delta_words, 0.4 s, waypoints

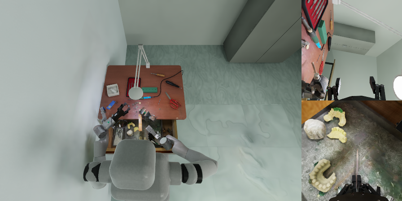R -17 1274 265, -49 75 44, 67 1 74, 3. L -187 975 407, 69 -4 72, -20 -97 14, 69. Camera 1140, -1 90 43, 100 1 0

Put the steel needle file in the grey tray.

R left 1 tipaway 0 open 12 L right 0 tipaway 0 open 1
